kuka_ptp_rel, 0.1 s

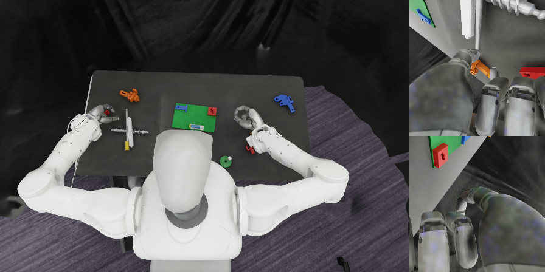R joints 61 -71 -5 103 -37 -29 8, 450 -213 124, 35 84 -42, -83 49 28, 0, tips -31 -95 187, -32 -99 188, -17 -77 100, 3 -78 93, 23 -84 83. L joints 64 -77 5 86 -58 2 -16, 473 384 71, 16 -51 -84, 73 64 -25, 35, tips -46 74 198, -45 118 199, -20 75 101, 1 77 96, 18 80 85. Camera -9 -42 1240, 30 -2 -95, -2 -100 1

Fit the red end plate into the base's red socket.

R: PTP_REL {A1 -0.21, A2 -0.45, A3 0.31, A4 -0.12, A5 0.92, A6 0.10, A7 0.97}
L: PTP_REL {A1 0.22, A2 0.13, A3 0.01, A4 -0.85, A5 -0.34, A6 0.72, A7 0.02}
L: GRIP(35.4)
